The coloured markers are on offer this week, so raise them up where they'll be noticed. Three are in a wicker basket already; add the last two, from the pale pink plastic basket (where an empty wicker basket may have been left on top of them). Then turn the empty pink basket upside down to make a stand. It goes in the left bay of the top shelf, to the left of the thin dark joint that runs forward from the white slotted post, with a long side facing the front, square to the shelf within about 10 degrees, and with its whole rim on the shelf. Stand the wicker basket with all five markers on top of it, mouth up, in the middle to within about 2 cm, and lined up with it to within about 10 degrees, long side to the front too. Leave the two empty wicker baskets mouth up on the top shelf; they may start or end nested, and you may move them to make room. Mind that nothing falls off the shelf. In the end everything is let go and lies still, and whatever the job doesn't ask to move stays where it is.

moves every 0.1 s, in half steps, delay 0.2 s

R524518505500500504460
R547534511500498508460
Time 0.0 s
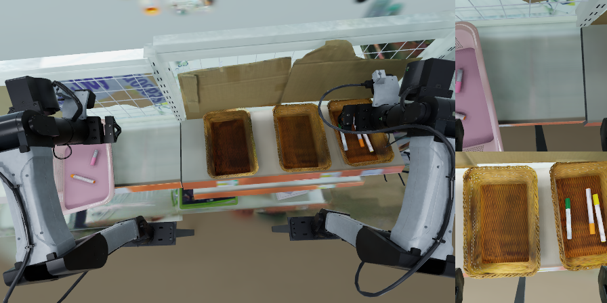C570 R582629322499587549600499504098 L405632314497590544600500506098

R563546514499496512460
R539532512499490510475
R535532514501486512487
R541534519503488514500
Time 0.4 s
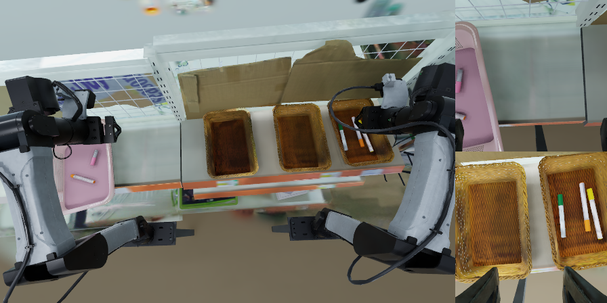C570 R592636323497589546600503501036 L405632314497590544600500506098

R557544520503490516500
R535532516501488512500
R535530516503488512500
R543530517505488512500
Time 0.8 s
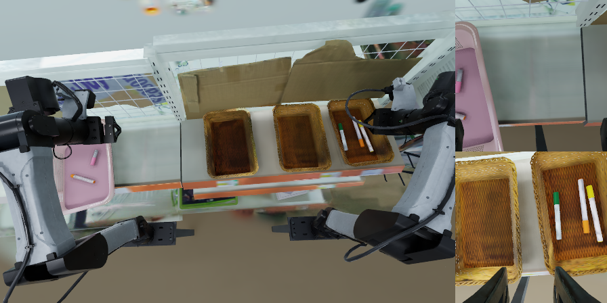C570 R601643325490589545599510502034 L405632314497590544600500506098

R561542520505490514500
R541532517505490510500
R541528519505490510500
R547528519507490512500
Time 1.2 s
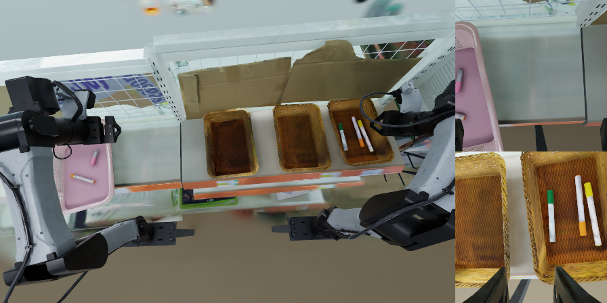C570 R609650327484589543599516504034 L405632314497590544600500506098

R563538522505492514500
R549518521507492508500
R549510523512492507500
R557510526514492507500
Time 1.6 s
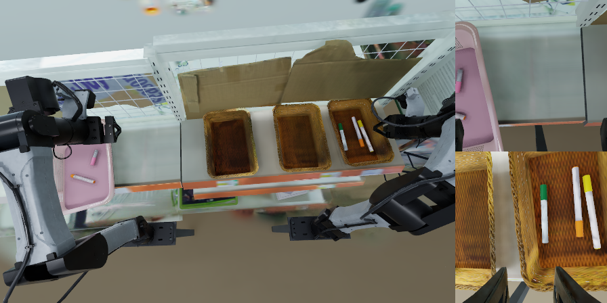C570 R617659328475588540597525504034 L405632314497590544600500506098

R569524526509494511500
R549518519507494508500
R549516519509494509500
R557514522509494509500
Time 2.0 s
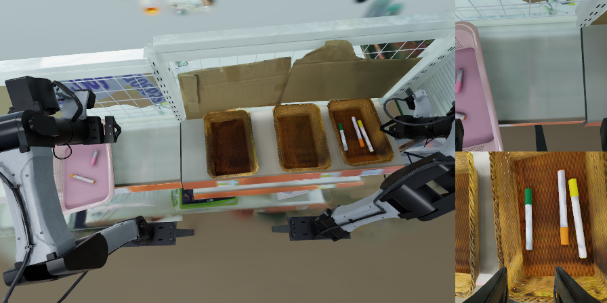C570 R626665331471587540595530506034 L405632314497590544600500506098

R571526524509494511500
R553522519507494508500
R549524519509494509500
R553524523509494509500
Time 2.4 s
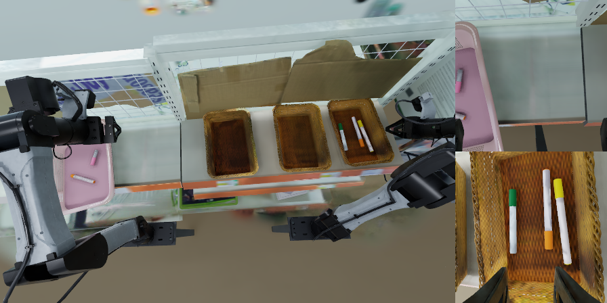C570 R635671333465585539593536507034 L405632314497590544600500506098

R563532524509496509500
R549530517507498508500
R564554528512500505500
R574572531512502505500
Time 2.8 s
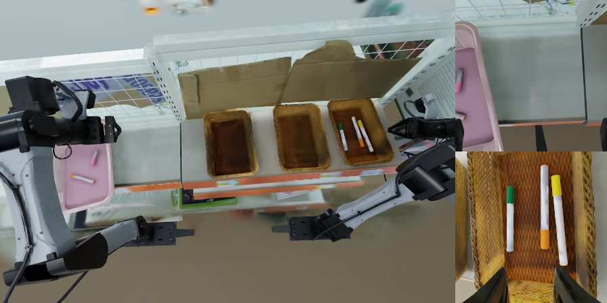C570 R636671333458583536590542510034 L405632314497590544600500506098

R578584533510502507500
R582592535510502507500
R584600535509502509500
R588604537509502509500
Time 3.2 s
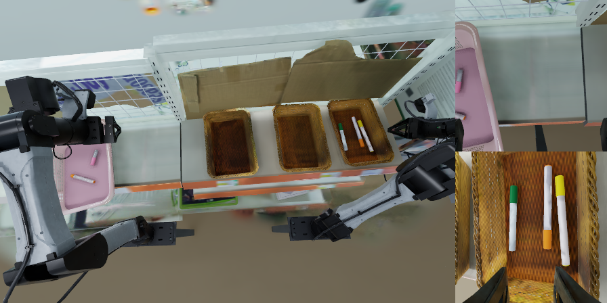C570 R636671333457583536590542511034 L405632314497590544600500506098

R588604537509502509500
R588604537509502509500
R588604537509502509500
R588604537509502509500
R588604537509502509500
R588604537509502509500
R588604537509502509500
R588604537509502509500
R588604537509502509500
R588604537509502509500
R588604537509502509500
R588604537509502509500
R588604537509502509500
R500500500500500500500
hold
R500492500
R500492500
R508506500507502486500
R518518501512502473500
R522534503510502469500
R527534512510504469500
R521526511507504476500
R517534515505504482500
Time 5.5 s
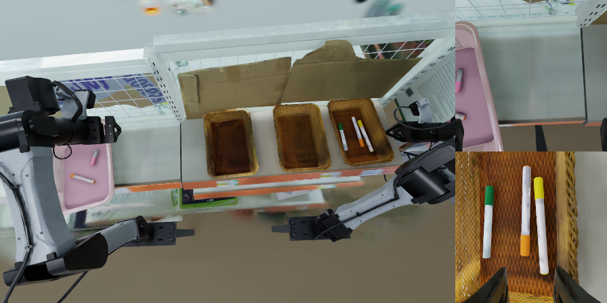C570 R641680335472586543596525513034 L405632314497590544600500506098

R514536525505502482500
R512536529505502484500
R503524518502502492500
R495526514
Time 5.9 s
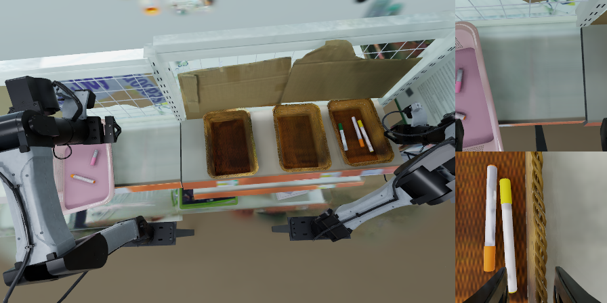C570 R645688338481587546598514513034 L405632314497590544600500506098

R493530516
R491532519
R489534517
R489534513
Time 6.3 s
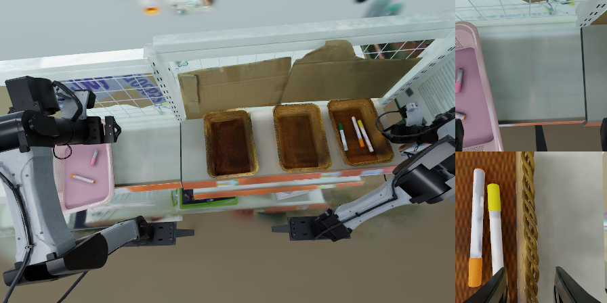C570 R646691341484587547599511513034 L405632314497590544600500506098

R491530511
R491526509
R491526509
R491528511
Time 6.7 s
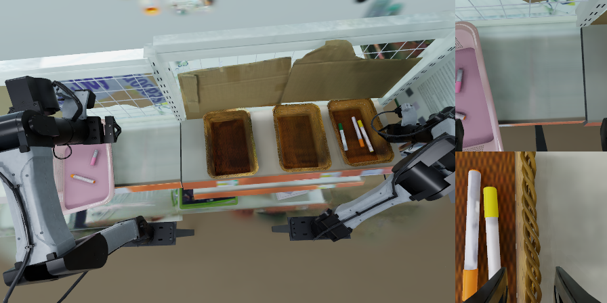C570 R645695342484587547599512513034 L405632314497590544600500506098

R491526509
R492522505
R494514504
R496510504
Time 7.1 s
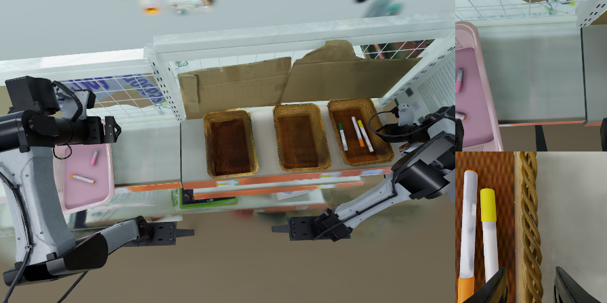C570 R644697343483587547598512513034 L405632314497590544600500506098

R494510504
R494510504
R496510504
R496506502
hold
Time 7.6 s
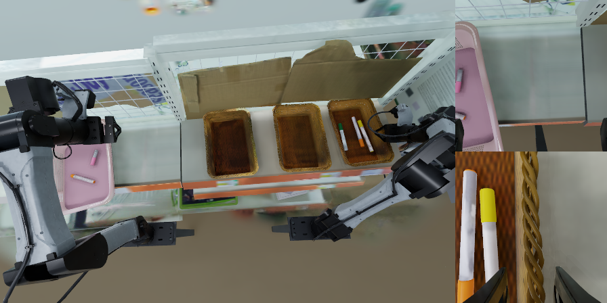C570 R644698344483587546598513512034 L405632314497590544600500506098

hold
hold
R500500500500500498465 L500500500500500500460
R500500500500500498465 L500500500500500500460
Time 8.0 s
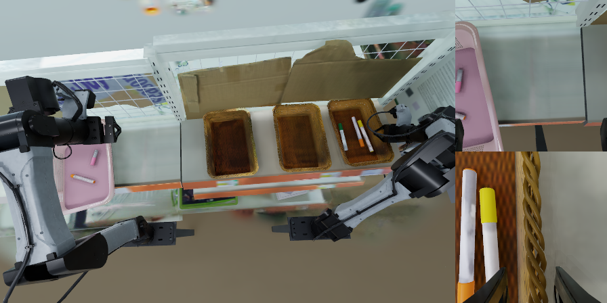C570 R644698344483587546598513512034 L405632314497590544600500506098

R500498500500500498486 L500500500500500500460
R502500498498498496486 L500500500500500500475
R502500498498498496486 L500500500500500500487
hold
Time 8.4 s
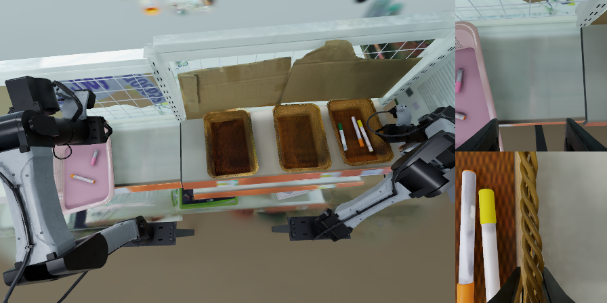C570 R643698344482587547598514511014 L405632314497590544600500506036

hold
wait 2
R501492480500498502490
R500484460500498506490
R497458452499498512490
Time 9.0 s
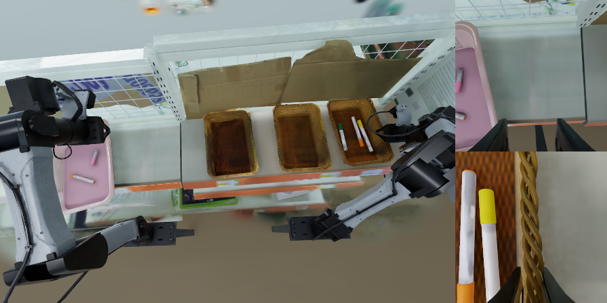C570 R643698344482587547598514511014 L405632314497590544600500506035

R495430452499498514490
R508428466502498506488
R507416484506498502490
R495408488508500504492
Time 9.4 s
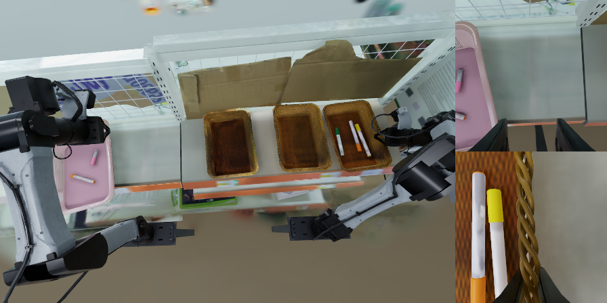C570 R638694337471586542596526511009 L405632314497590544600500506035

R487394491511504509492
R474386504517506509492 L490508497500494500500
R457386511519506511492 L482516495498488498500
R441392514519506515492 L474520492498482498500
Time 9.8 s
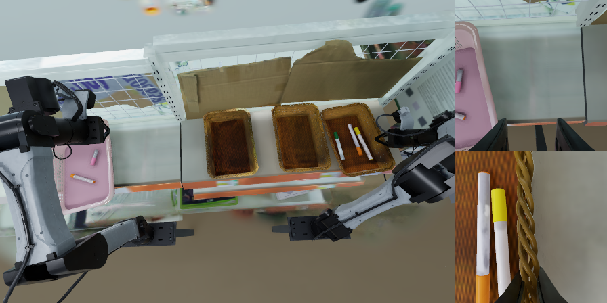C570 R634688332467587536594531512008 L405633314497590543600500506035

R453414517519508515492 L476508493502484498500
R437434518517508517492 L475506490502482500500
R421452511513510521492 L473506490504480500500
R403454510511510521492 L469510488502476500500
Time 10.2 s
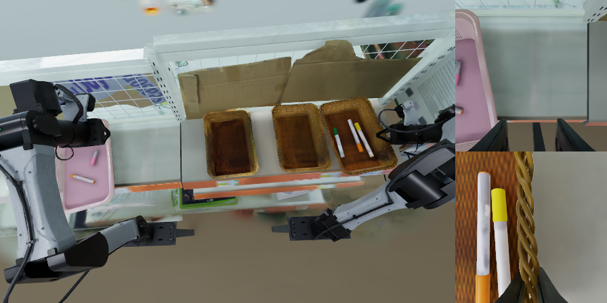C570 R628679332465586538594532514008 L402637313496591540599498512035

R429450516515512519492 L475504488504482500500
R431450514515512519492 L475504488504482500500
R423456513513512519492 L473506486504480500500
R407460510511512521492 L469510486502476500500
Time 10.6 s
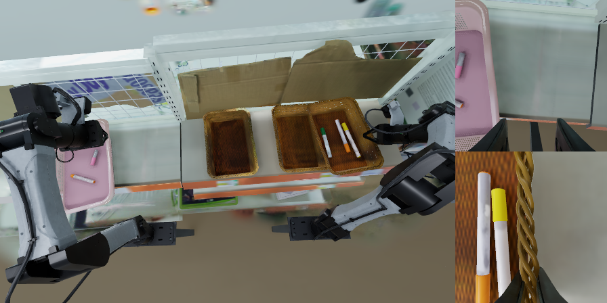C570 R616678332462585537593535514008 L399640312494592539598498520035

R427458514511512519492 L475504488504480500500
R429458512511512521492 L473504488504480502500
R423462511511512519492 L471506488504480502500
R403462508511512521492 L467510486502478500500
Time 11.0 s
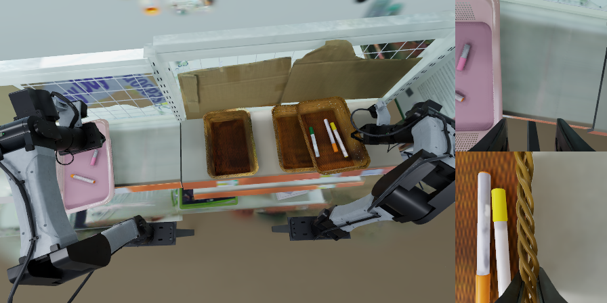C570 R604678332461584538592537513008 L396643311492592537596497528035

R425460507511512521492 L475504488502482500500
R428460506509512521492 L475504488502480500500
R421466507507512520492 L473508488502480502500
R404466504507510520492 L467514486502476502500
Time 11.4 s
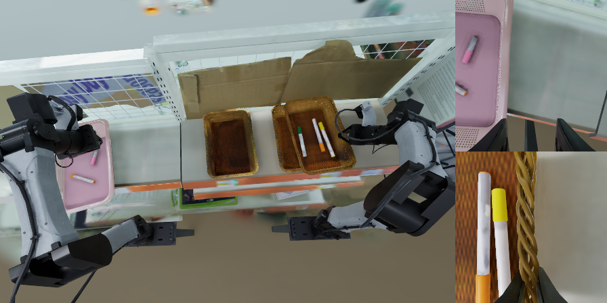C570 R593677331460583539592538513008 L393645310490593536593496536035

R430464504505512518492 L475506488502480502500
R434466502505514518492 L475504488502480502500
R428470504505512516492 L471506488504480502500
R410472498503510516492 L465512486502476500500
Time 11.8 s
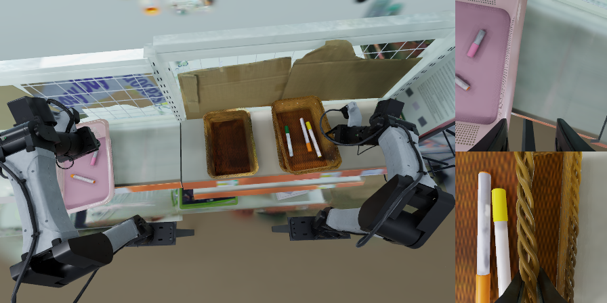C570 R581677331459582541591539513008 L389648309487593533590497544035

R434472498501512518492 L473508486502482500500
R436472498499514516492 L475506488502482502500
R428474500501514516492 L473510490502480502500
R412474499501512516492 L467514488500476500500
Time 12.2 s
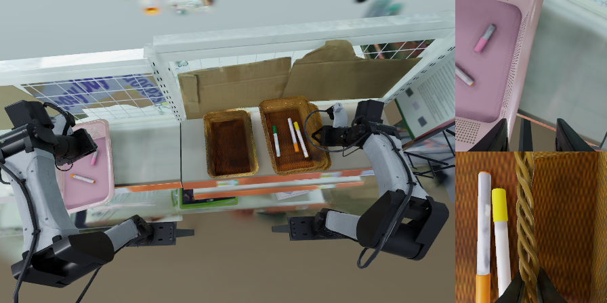C570 R569677331458581541591540513008 L386651307486594532586496551035

R436472498499512516492 L473510488500480500500
R438474498499514516492 L473512488500480500500
R430476500501512514492 L471518490500480500500
R414476497499510514492 L465522488498476500500
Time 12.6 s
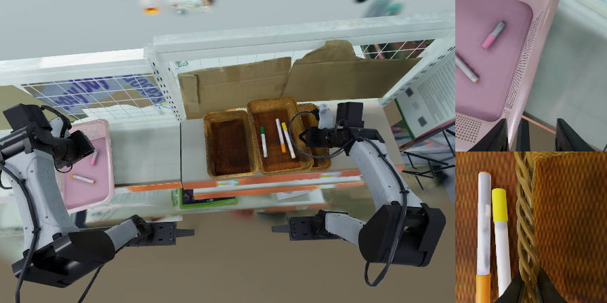C570 R557677330458581542591540513008 L383653306484594530582496558035

R440474498499512514492 L473516490498480500500
R442476498499514514492 L473516490498480500500
R434474500499514512492 L469518490498480500500
R416474499499512514492 L465522488496476500500
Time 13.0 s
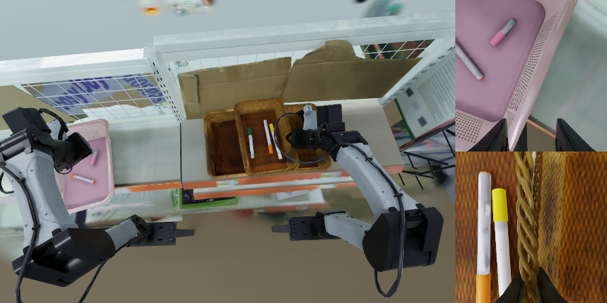C570 R545677329458580542590541513008 L379656305482594528577495564035

R440474500499512514492 L473518490496480500500
R442478504497514514492 L473518488498480500500
R434480504497514512492 L469518488498478500500
R416480503497512512492 L465522486498476500500
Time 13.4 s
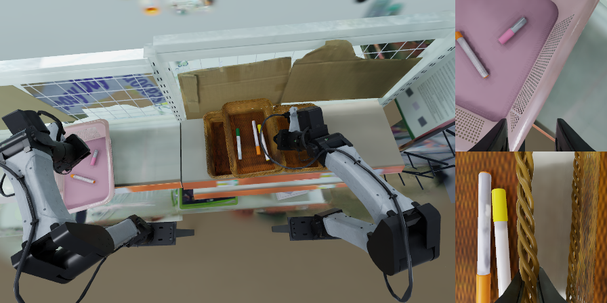C570 R534677328457580543590541514008 L376659304480595525571496570035

R439478508497512512492 L473518490498482500500
R439470516499514512492 L473518488498480500500
R427462522503514512492 L469520488498480500500
R406458522505512514492 L465524486496476500500
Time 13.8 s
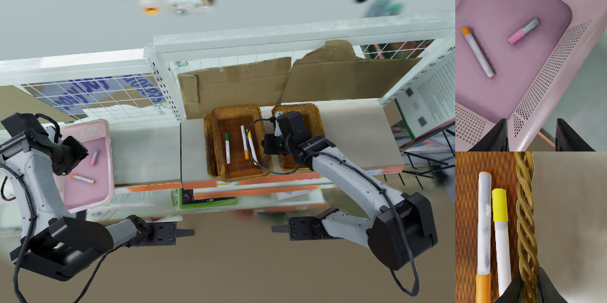C570 R524680324459582540591540512008 L373661303479595523565496576035

R429458522503512516492 L473518488496480500500
R431460522503514514492 L473518488496480500500
R423460521503514514492 L469518486498478500500
R403460520503512514492 L465524484496476500500
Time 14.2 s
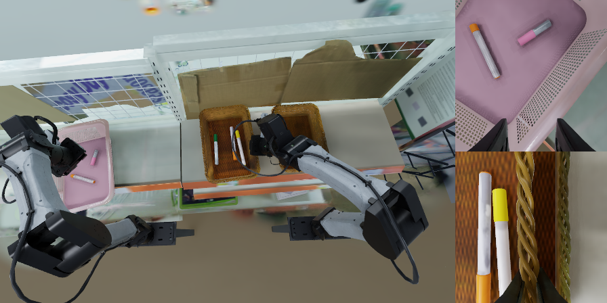C570 R513680324459582540591540512008 L369664302479596520559496581035

R427458522503512516492 L473520486496480500500
R426460524503512516492 L473518486498480500500
R418462523503512516492 L469520486498478500500
R401464520503510516492 L465524484496476500500
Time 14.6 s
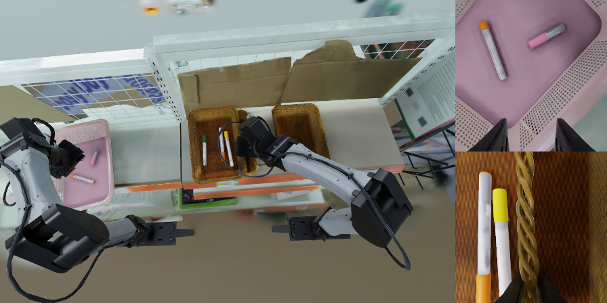C570 R502681323459582541591540511008 L366667301478596517552497586035

R425464517503510516492 L473520486496482500500
R425464519503512516492 L473520486496480500500
R416466523503512514492 L469522486498478500500
R398468522503510514492 L463528484496476500500
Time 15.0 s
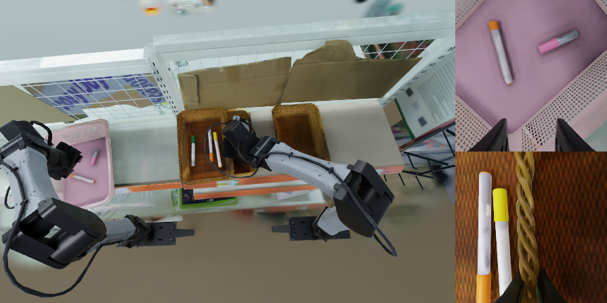C570 R490682323459581541591540512008 L363670300478596514545497590035

R423468517501510514492 L473522484496480500500
R427472518499510514492 L473522484496480500500
R421478517499510512492 L469524486498478500500
R405482516499510512492 L465532484496476500500
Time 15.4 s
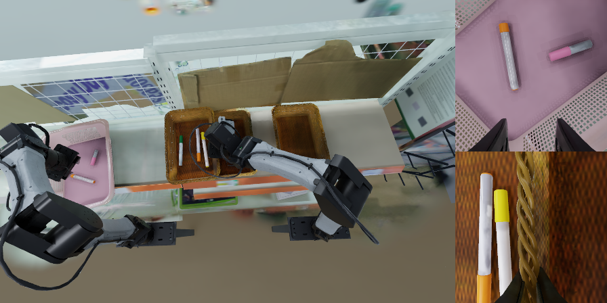C570 R478683323459581542591541512008 L359674299478597511537498593035

R429482512499508512492 L473526484496480500500
R435494514499510512492 L477530485496484500500
R431500520499510512492 L475536486498484502500
R418504523501510514492 L475544484496484500500
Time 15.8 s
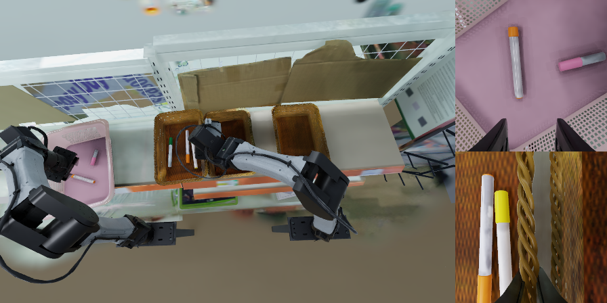C570 R468686322459581542591540512008 L355678298478597509529498596035

R435496518499508514492 L481534485496486500500
R455496519499508514492 L483530487496488500500
R466492524501510516492 L483526489498490502500
R468496526501510516492 L485528489496490500500
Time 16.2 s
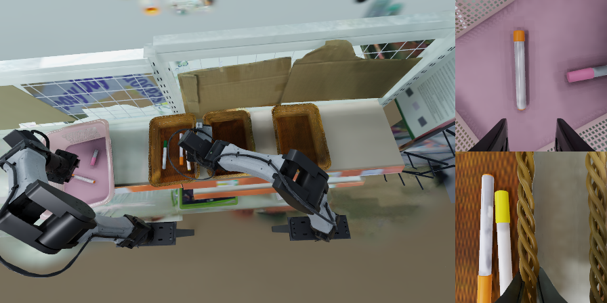C570 R460693322460582542591539511008 L353683297478597507525499597035

R475500522501508514492 L487524487496492500500
R479502519499508512492 L487520489498492502500
R483500517499508510492 L487516487498492502500
R487502517498508508492 L489516487496492502500
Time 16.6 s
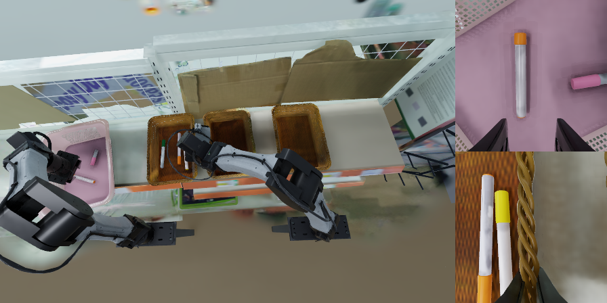C570 R457696324458580543590542511008 L352687297478597507523499597035

R489504517498508508492 L487516489496492502500
R489504517498508508492 L487516489498492502500
R489506519498508508492 L489516489498494500500
R491506519498508508492 L491512487498494500500
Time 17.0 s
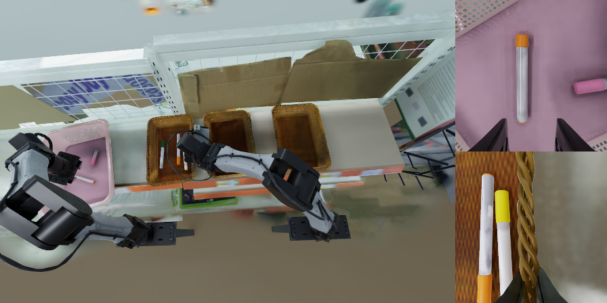C570 R456698324457579543590542511008 L351689297477597506522499597035

R493506518498508506492 L491508489498494500500
R495506516496508506492 L491506491
R495506516496508506492 L491506491
R495506516496508506492 L491504491
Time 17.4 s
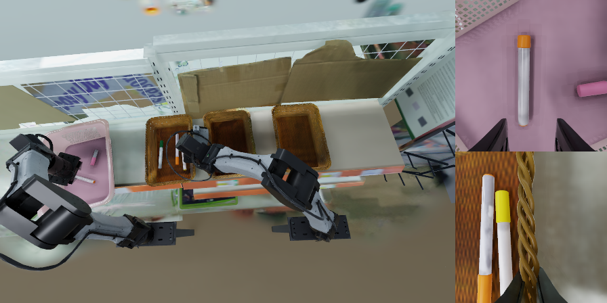C570 R455698324456579544589543512008 L351690297478597506522499598035

R495506516496506506492 L492504494
R495506514496506504492 L496502496
R497504514498506504492
R499504514
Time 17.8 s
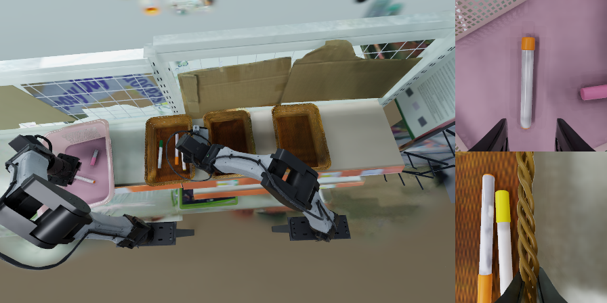C570 R455698324456578544589544511008 L350690296478597505520500598035

R501506514
R501504514
R501504514
R501504514
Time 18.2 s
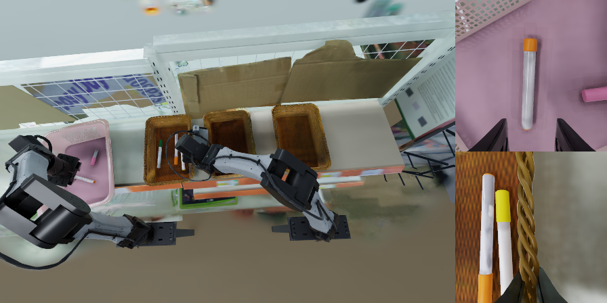C570 R454698323456578544589545510008 L350690296477597504520500598035

R501504514
R503504514498502500532 L492528500500506500500
R503506514498502500532 L484558499500512500500
R503502514500502500522 L492556494496512498500
R512462495 L500556494496512496500
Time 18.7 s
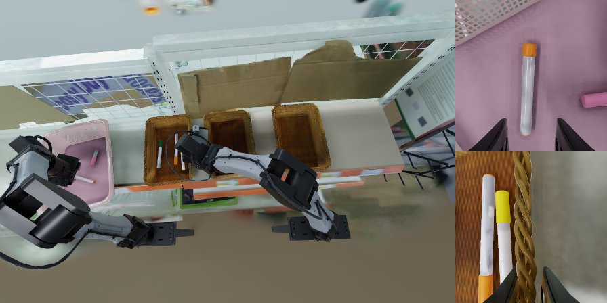C570 R455700324457579543589544509038 L348694296475597506519499598035

R523436477 L498550504500510498500
R532420468 L496556504500510498500
R544402463502498500500 L504540502498508496500
R550400461504496498500 L506518502498508496500
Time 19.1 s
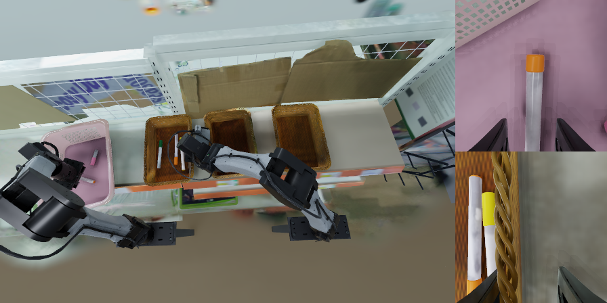C570 R458697324458580543590543508039 L346704295475597505521500598035

R554412461504494496500 L504500506500508498500
R564424470505490488500 L502498506502508498500
R574432474505486480500 L502498506502506498500
R573438478507482478500 L502498506502506498500
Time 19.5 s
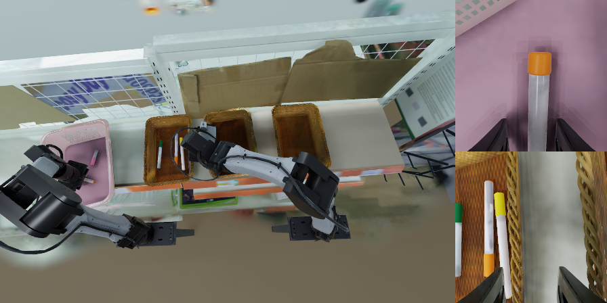C570 R465685320460581543591541507039 L347706295477597504522501598035

R577436487509482479500 L502498506
R583436491509480477500 L502498506
R583438491509480477500 L500498506
R581434493509480477500 L500498504
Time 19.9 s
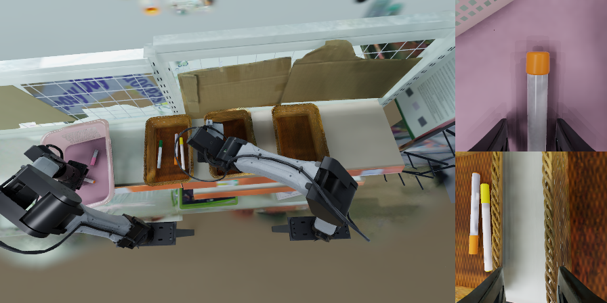C570 R476677317468586540595529514039 L347706295477597505524501597035

R579432491509480479500
R570430494511480481500
R544436499513482491500
R536438500512484493500
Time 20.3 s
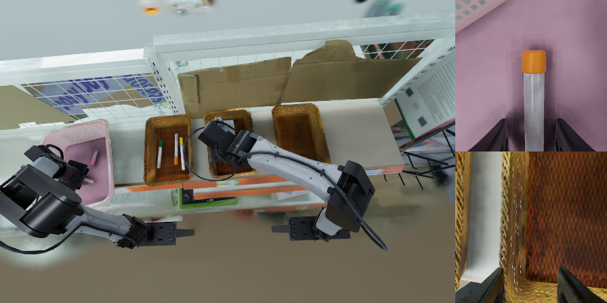C570 R489672315478590537597515521039 L347706295477597505525500597035

R538446498510486493500
R538446498508488493500 L498498502
R534446498510490495500 L498498502
R528448498510490497500 L498498502
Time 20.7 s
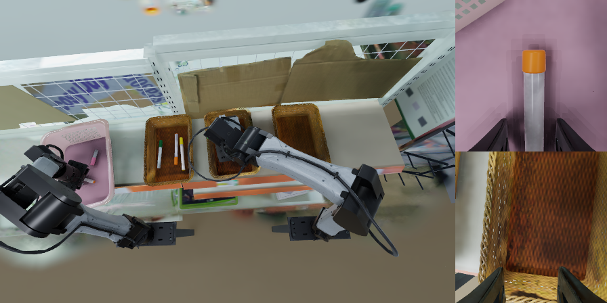C570 R495668315481591538596509526039 L347706295478597505525500597035

R524452497508490496500 L498498502
R524454497508492496500 L498498502
R522456497508492498500 L498498502
R524458497508492498500 L498498502
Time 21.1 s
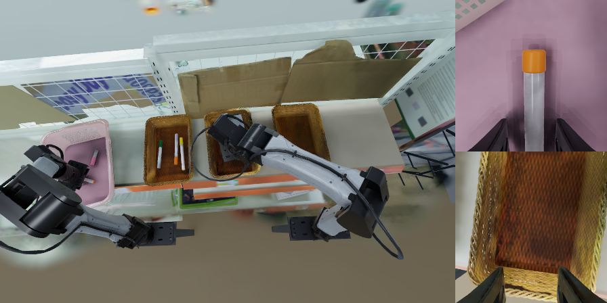C570 R498665315484591538596505529039 L347706295478597505525500597035

R522458497508492500500
R518460497508494500500
R512464497506494502500
R510466497506496502500
